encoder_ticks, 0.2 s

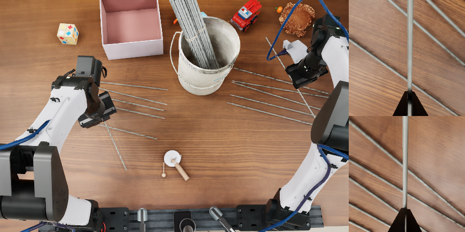R joints -15 122 95 -61 0 -39, 397 -361 59, 2 -2 -100, 40 -92 2, 3. L joints -4 96 59 -50 -1 -29, 292 232 64, 6 0 -100, 42 -90 3, 3. Camera 24 30 894, 31 -1 -95, -2 -100 1
1879,3440,3126,1357,2052,1607,3,2003,3135,2719,1478,2037,1716,3

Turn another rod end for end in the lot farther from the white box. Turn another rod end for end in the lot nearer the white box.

1868,3388,3082,1385,2038,2037,0,2004,3094,2703,1502,2031,2149,0
